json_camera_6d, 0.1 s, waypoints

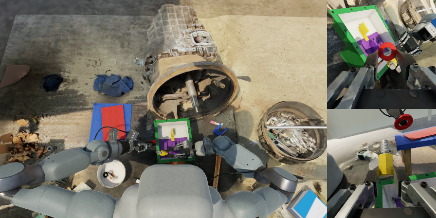R 9 233 1353, -98 16 13, -7 -85 52, 24. L -59 174 1308, 77 -2 64, 63 19 -75, 32. Camera 1583, -1 -38 -93
{"right": {"position": [0.009, 0.233, 1.353], "rotation": [-0.191, -0.497, -0.847, -0.075, -0.853, 0.517], "gripper": 0.024}, "left": {"position": [-0.059, 0.174, 1.308], "rotation": [0.103, -0.982, -0.161, 0.631, 0.190, -0.752], "gripper": 0.032}}

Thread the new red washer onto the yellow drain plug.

{"right": {"position": [0.009, 0.233, 1.352], "rotation": [-0.196, -0.485, -0.852, -0.073, -0.859, 0.506], "gripper": 0.000}, "left": {"position": [-0.063, 0.198, 1.307], "rotation": [0.134, -0.973, -0.188, 0.594, 0.231, -0.771], "gripper": 0.018}}
